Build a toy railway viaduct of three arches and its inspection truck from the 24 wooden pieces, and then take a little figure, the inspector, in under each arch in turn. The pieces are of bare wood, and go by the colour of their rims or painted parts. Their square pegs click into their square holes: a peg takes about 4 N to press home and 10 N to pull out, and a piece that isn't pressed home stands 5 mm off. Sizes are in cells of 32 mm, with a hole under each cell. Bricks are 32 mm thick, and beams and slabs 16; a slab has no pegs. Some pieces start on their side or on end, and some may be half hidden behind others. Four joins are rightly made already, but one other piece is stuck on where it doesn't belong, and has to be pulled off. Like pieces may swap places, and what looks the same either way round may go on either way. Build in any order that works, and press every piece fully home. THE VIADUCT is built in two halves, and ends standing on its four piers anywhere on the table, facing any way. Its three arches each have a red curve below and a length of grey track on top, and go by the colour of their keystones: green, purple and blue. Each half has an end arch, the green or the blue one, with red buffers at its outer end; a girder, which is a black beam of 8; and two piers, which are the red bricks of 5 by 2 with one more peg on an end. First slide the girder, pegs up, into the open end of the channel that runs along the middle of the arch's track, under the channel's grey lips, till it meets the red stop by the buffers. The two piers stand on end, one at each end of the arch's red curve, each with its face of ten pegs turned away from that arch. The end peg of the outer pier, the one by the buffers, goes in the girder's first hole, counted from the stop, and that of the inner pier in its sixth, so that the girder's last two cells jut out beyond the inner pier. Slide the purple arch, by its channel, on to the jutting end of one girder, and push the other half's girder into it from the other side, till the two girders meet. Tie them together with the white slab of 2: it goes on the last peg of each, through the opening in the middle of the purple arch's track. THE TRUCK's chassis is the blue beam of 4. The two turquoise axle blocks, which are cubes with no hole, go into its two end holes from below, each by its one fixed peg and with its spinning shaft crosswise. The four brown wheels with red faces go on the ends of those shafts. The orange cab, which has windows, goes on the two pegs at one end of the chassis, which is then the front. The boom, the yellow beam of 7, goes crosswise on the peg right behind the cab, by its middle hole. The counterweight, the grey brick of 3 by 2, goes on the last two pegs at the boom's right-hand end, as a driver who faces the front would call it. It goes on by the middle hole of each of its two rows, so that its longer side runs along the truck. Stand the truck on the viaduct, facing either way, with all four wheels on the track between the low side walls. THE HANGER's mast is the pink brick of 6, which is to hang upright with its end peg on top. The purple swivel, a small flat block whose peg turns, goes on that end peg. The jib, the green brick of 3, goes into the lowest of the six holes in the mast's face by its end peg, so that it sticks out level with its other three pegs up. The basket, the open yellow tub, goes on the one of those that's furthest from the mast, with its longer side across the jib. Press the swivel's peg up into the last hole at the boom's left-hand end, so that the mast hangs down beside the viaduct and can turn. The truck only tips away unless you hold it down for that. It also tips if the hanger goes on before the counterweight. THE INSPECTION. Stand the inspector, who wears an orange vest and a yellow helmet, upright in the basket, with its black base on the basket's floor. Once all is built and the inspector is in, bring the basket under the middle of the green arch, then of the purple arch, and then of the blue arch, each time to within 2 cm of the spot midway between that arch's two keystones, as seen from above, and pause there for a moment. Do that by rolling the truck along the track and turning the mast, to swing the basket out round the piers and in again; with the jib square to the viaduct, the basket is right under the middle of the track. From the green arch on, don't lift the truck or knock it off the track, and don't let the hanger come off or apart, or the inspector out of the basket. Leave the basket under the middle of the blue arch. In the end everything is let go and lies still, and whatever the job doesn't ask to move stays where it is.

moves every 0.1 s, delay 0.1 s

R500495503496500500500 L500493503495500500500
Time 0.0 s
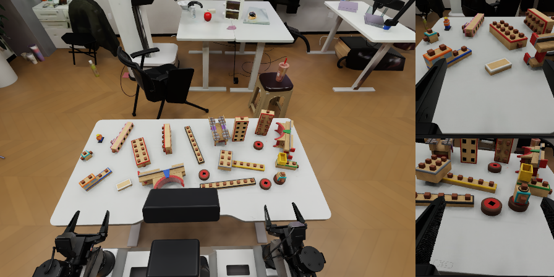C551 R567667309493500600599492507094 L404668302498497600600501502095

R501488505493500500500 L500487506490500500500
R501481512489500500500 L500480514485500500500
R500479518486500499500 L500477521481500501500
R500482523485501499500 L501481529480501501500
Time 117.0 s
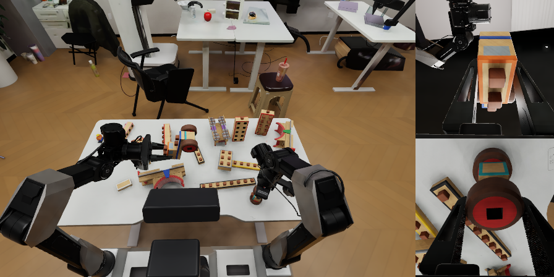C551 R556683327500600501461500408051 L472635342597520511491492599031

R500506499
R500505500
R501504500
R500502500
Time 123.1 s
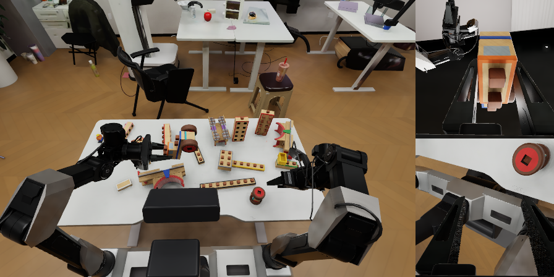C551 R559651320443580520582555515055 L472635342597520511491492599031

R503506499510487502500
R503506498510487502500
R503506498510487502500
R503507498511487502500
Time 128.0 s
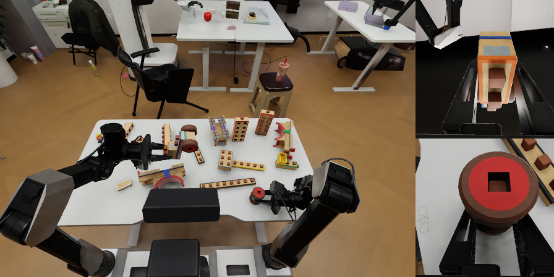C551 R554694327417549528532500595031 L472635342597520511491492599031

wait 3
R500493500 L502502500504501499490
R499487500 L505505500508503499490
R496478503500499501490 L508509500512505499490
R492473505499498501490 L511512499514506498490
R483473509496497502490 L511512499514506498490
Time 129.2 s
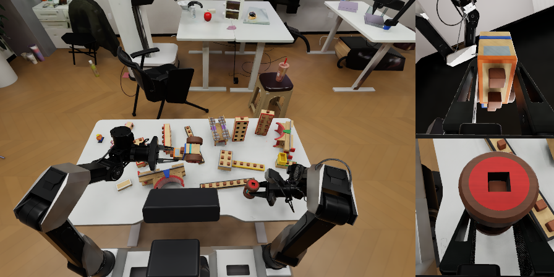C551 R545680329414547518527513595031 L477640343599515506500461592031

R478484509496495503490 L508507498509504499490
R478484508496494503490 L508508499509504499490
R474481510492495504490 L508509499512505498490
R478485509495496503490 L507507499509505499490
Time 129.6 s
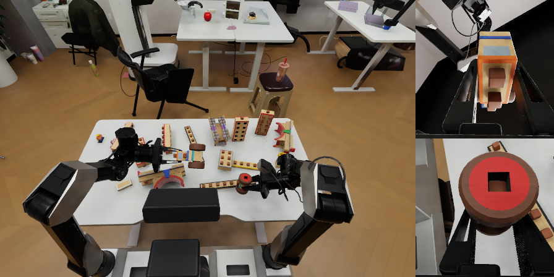C551 R535672332410544507521526594031 L481642343599512502505444582031

R478485509496495503490 L507509499509505499490
R474481510493495504490 L509509499511505499490
R478484509495495503490 L508506499509504499490
R478484509495495503490 L508506499509504499490
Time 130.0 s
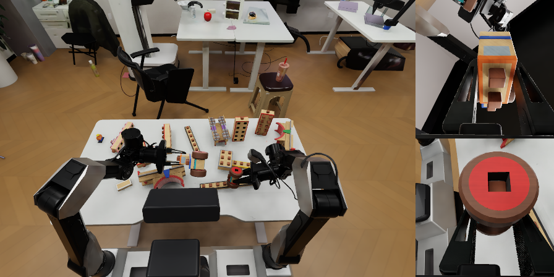C551 R527667334409541500515534593031 L483646343599512499509434575031

R474481510492496504490 L509507499513505498490
R478485508495496504490 L507507499509505499490
R481487507496496503490 L508507499507504500490
R482487508494497503490 L510506499507503499490
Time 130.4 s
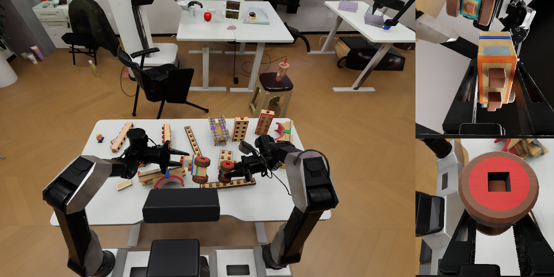C551 R518661337407536491509545589031 L486648343599512495513423562031

R481487508495496503490 L510505498507503499490
R484489506496497503490 L508506498506503499490
R487491505497498502490 L507504499503502500490
R490493504498498502490 L507502499
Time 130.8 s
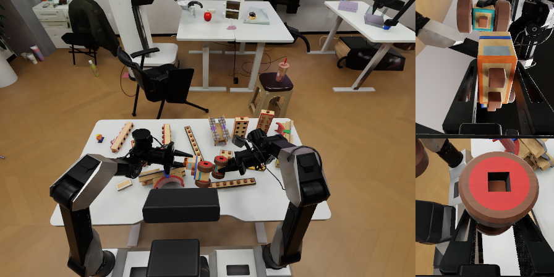C551 R512657339407533486505551586031 L489650343599511492514418555031

R492494503498498502490 L506500498
R493495503 L505501498
R493495503498499501490 L505501499
R493495503 L505501499
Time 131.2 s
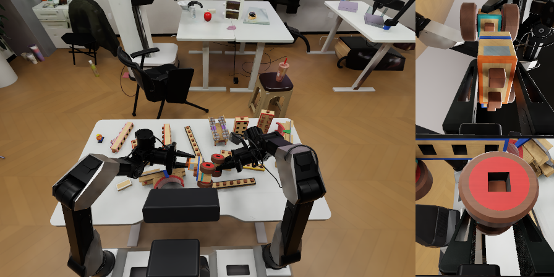C551 R509655340407531483502554584031 L491650343599512492514417554031

R493495503498498501490 L505501499
R495496502 L504501499
R497498502 L502500499
hold
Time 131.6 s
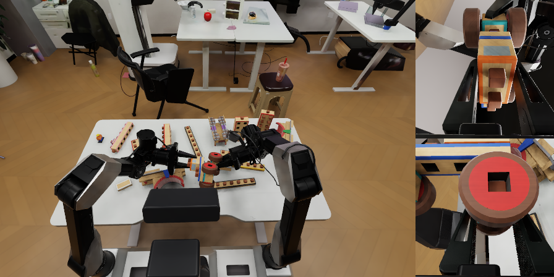C551 R508654341407530481501556583031 L492651342599512492514417554031

hold
hold
L502500500
L503500500
L505500500499501499490
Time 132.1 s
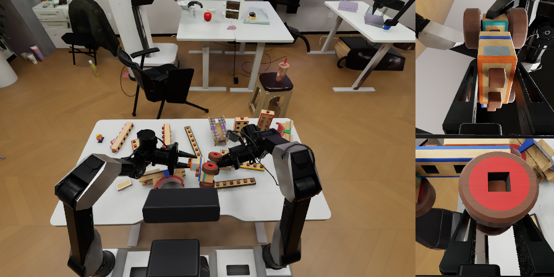C551 R507654341407530481501556583031 L492651342599512492514417554031

L506501500
L506502500499501499490
L505502500
L503501500
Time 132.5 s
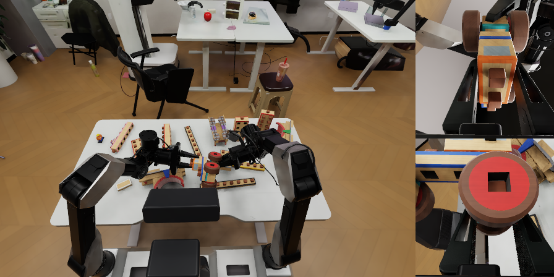C551 R507653341407530481501556583031 L494651343599510490514418556031

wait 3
L501498500
L501497500
L502498500
L503500500
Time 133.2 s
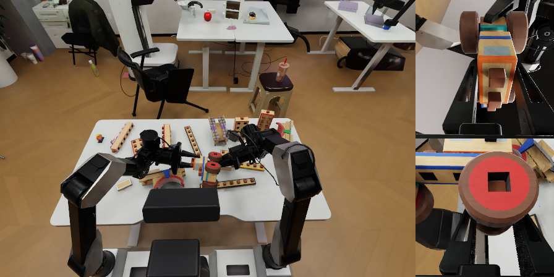C551 R507653341407530481500556583031 L495650343599510490514418555031

L502500500
hold
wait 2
R499500499501500501490 L502501499499501501490
R498499499 L505501498
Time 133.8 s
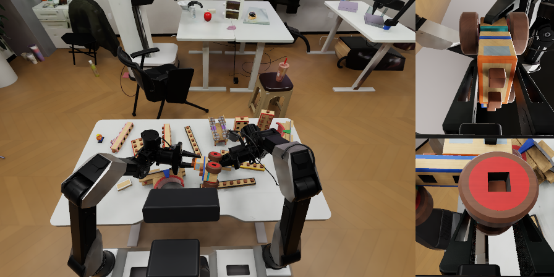C551 R507653341406530481500555583031 L496650343599510490514418556031

R498498499501499502490 L506501496
R497496499 L508501495
R496496498501499503490 L509502494
R494495498501498503490 L510502494500502499490
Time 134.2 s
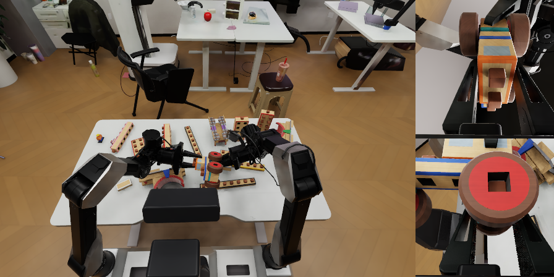C551 R507653341406529481500555584031 L497650343599511490514418556031

R496498498501498501490 L507501495
R498500499501499500490 L503500497
R500502499500500499490 L500500499500500500490
R501502500 L499499500
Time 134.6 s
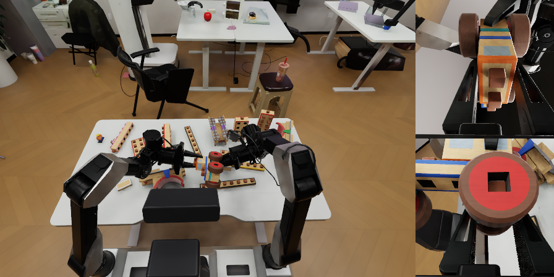C551 R508653341406529481500555583031 L498650343599510490514418556031

hold
hold
hold
hold
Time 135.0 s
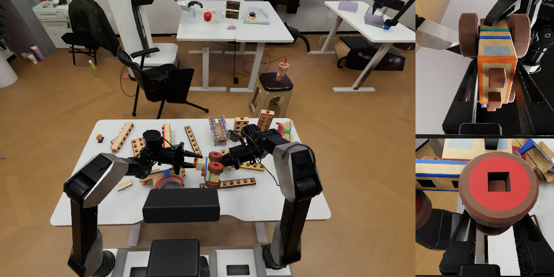C551 R508653341406529481500555584031 L498650342599510489514418556031

R498499500 L502501499
R497497499501499502490 L504501497500501500490
R496496498502499503490 L506501495
R495495498502498503490 L507501493499502500490
R494494498503498503490 L509502492
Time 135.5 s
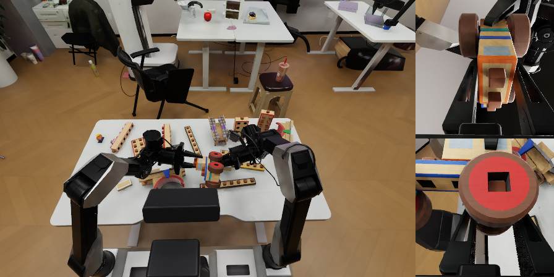C551 R508653341406528481500555583031 L498650343599510490514418556031

R492493498504497504490 L510502491499503501490
R494496498503498503490 L508501493
R496497498502499502490 L505499495500502500490
R498499499502499500490 L503499496
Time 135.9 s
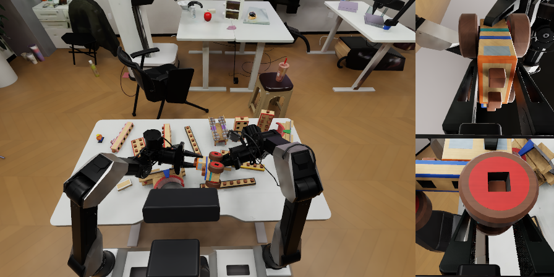C551 R508653341406527481500556583031 L498650343599510490514419556031

R499500499502499499490 L501499498500501499490
R501502500501500498490 L499499500
hold
hold
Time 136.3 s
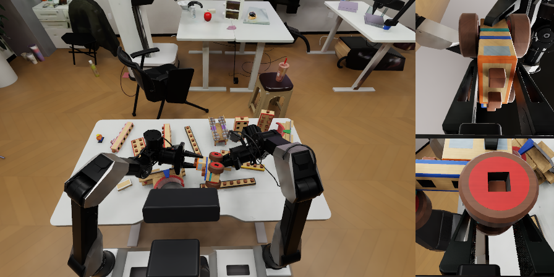C551 R508653341406528481500556583031 L498650342599510489514419556031

hold
hold
R500500500501500500522
R500500500501500500522
R499500500500500500518
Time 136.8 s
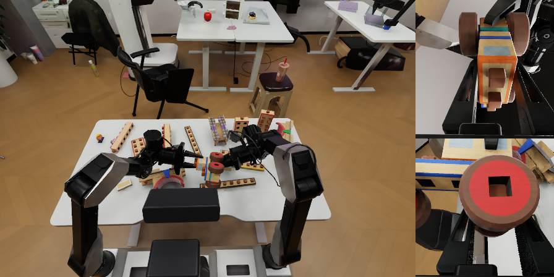C551 R508653341406529482500555584041 L498650342599510489514419557031

hold
hold
hold
hold
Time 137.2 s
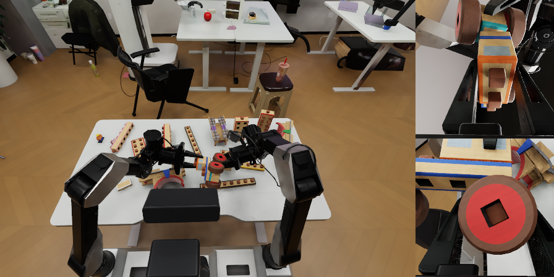C551 R508653341406529482500554584052 L498650342599510489514419557031

R511496502 L492500502498496502490
R521493504 L483501503495492503490
R528492509 L472502505491488505490
R529492509 L467505505488487506490
R518495507 L464505505487486507490
